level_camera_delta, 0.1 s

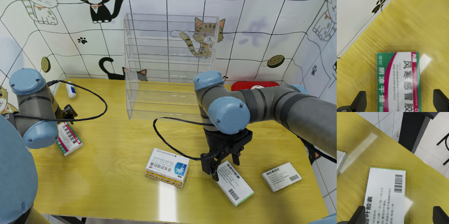R 172 671 281, 25 85 -45, -81 -7 -59, 87. L -407 687 456, -17 96 20, 76 0 65, 88. Camera 755, -1 79 61, 100 1 0

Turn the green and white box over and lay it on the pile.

R530509494482507479501 L500500500500500500499
